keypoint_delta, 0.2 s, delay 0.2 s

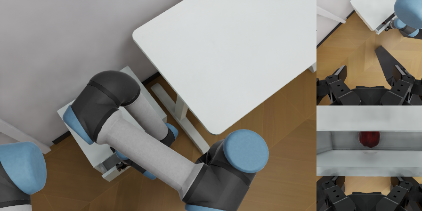R -126 1411 224, 1 100 -1, 80 0 59, 85. L -367 678 115, 2 100 -2, 100 -2 -8, 85. Camera 1074, 0 94 34, 100 0 0

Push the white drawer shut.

R486500520503501503495501498 L500500500
